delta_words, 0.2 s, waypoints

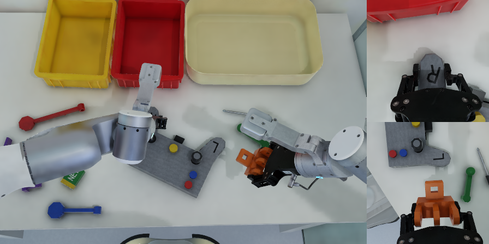R 190 733 195, -37 91 20, 46 -1 89, 60. L -53 827 336, 7 87 49, 99 -1 -14, 41. Camera 857, 3 93 37, 100 -3 0

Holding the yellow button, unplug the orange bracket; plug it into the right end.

R right 0 tipaway 0 close 41 L right 8 down 2 away 2 cw 5 close 41
